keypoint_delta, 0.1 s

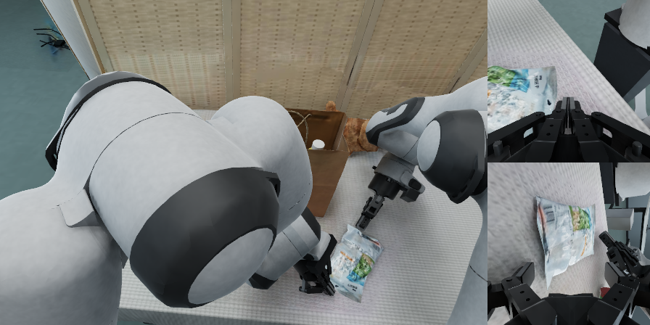R 352 743 377, -49 57 -66, -35 -82 -46, 85. L 236 763 217, 58 71 -40, -57 0 -82, 2. Camera 789, 2 78 63, 100 -3 0

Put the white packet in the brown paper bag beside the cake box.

R499499499501503500498495496 L500501500503499503498500496
